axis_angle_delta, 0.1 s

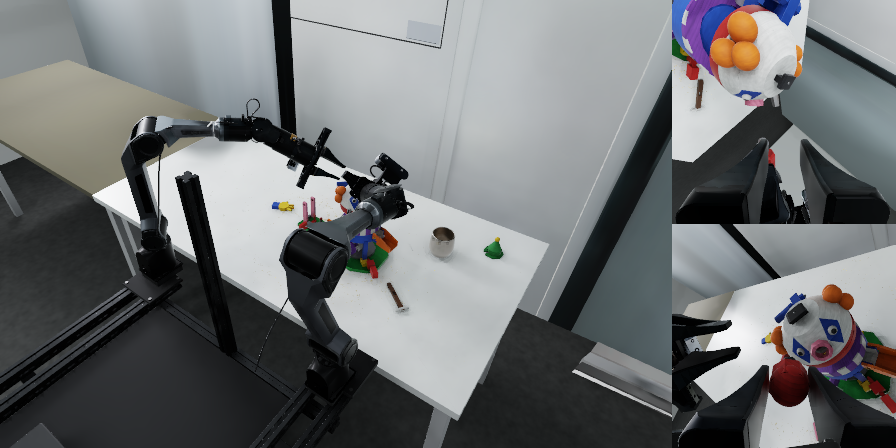R 327 -149 294, 55 66 -51, 30 -73 -62, 31. L 344 -58 316, 49 -71 -51, 69 -3 72, 26. Camera -458 -636 948, 63 45 -63, 59 -81 1

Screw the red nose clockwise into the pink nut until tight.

right position: 0.4 -0.7 -0.2; rotation: -0.55 -0.76 0.35 11.5; gripper: 1.7
left position: 0.0 0.0 0.0; gripper: 2.6
